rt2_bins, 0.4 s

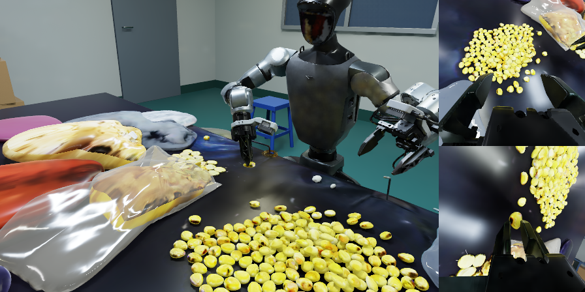R 301 -1 83, 27 47 -84, 75 44 49, 14. L 217 286 163, 75 -30 -59, -33 -94 5, 82. Camera 847 510 438, -61 -69 -38, -75 66 0

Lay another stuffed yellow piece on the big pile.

0 146 153 122 158 150 81 218 128 128 128 128 128 128 0
